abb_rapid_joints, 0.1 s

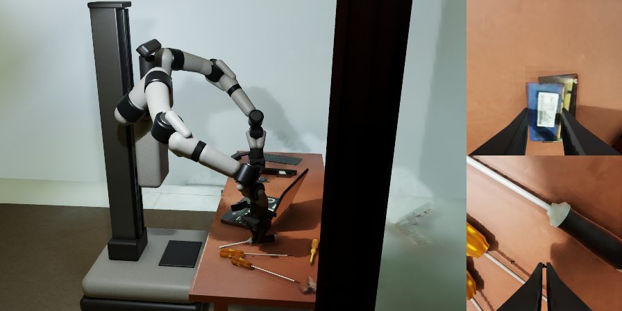R joints -44 58 -49 -66 -43 -49 -52, 426 -400 40, 0 1 -100, 65 76 1, 4. L joints -70 40 -94 -82 -40 -31 -40, 391 159 28, 1 -2 -100, -15 99 -3, 29. Camera 477 -1756 823, -9 94 -34, 100 10 0
T_ROB_R: MoveAbsJ [-44.1,58.1,-48.8,-66.4,-42.9,-49.4,-51.6], vmax, fine, tool0;
T_ROB_R: g_MoveTo 3.6;
T_ROB_L: MoveAbsJ [-70.1,39.7,-94.3,-82.4,-40.0,-31.4,-40.2], vmax, fine, tool0;
T_ROB_L: g_MoveTo 29.4;

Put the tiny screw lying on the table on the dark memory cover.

T_ROB_R: MoveAbsJ [-48.7,63.8,-55.0,-76.7,-35.1,-43.8,-55.8], vmax, fine, tool0;
T_ROB_R: g_MoveTo 0.3;
T_ROB_L: MoveAbsJ [-75.0,42.5,-94.2,-85.1,-36.3,-34.0,-43.1], vmax, fine, tool0;
T_ROB_L: g_MoveTo 26.8;
